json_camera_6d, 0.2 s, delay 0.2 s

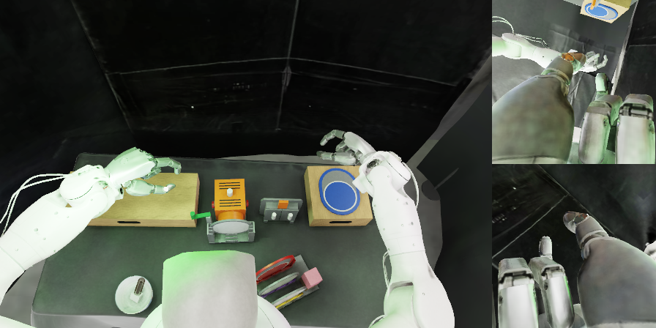R 228 -46 1062, -78 10 62, -37 72 -58, 31, tips -49 -75 198, -46 -114 198, -26 -78 97, -6 -80 91, 13 -86 80. L -188 38 929, 71 28 65, 31 -95 7, 26, tips -45 79 194, -44 112 194, -25 78 97, -4 81 92, 15 85 82. Camera 1220, 2 -48 -88
{"right": {"position": [0.228, -0.046, 1.062], "rotation": [0.505, 0.682, 0.529, -0.371, 0.725, -0.580], "gripper": 0.031, "thumb": [-0.049, -0.075, 0.198], "index": [-0.046, -0.114, 0.198], "middle": [-0.026, -0.078, 0.097], "ring": [-0.006, -0.080, 0.091], "little": [0.013, -0.086, 0.080]}, "left": {"position": [-0.188, 0.038, 0.929], "rotation": [-0.638, -0.148, 0.756, 0.306, -0.949, 0.072], "gripper": 0.026, "thumb": [-0.045, 0.079, 0.194], "index": [-0.044, 0.112, 0.194], "middle": [-0.025, 0.078, 0.097], "ring": [-0.004, 0.081, 0.092], "little": [0.015, 0.085, 0.082]}}

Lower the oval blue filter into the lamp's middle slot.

{"right": {"position": [0.221, -0.039, 1.084], "rotation": [0.504, 0.710, 0.493, -0.373, 0.693, -0.617], "gripper": 0.033, "thumb": [-0.048, -0.075, 0.198], "index": [-0.046, -0.113, 0.197], "middle": [-0.026, -0.078, 0.097], "ring": [-0.006, -0.080, 0.091], "little": [0.013, -0.087, 0.080]}, "left": {"position": [-0.188, 0.038, 0.929], "rotation": [-0.636, -0.149, 0.757, 0.307, -0.949, 0.072], "gripper": 0.028, "thumb": [-0.045, 0.079, 0.194], "index": [-0.044, 0.112, 0.194], "middle": [-0.025, 0.078, 0.097], "ring": [-0.004, 0.081, 0.092], "little": [0.015, 0.085, 0.082]}}
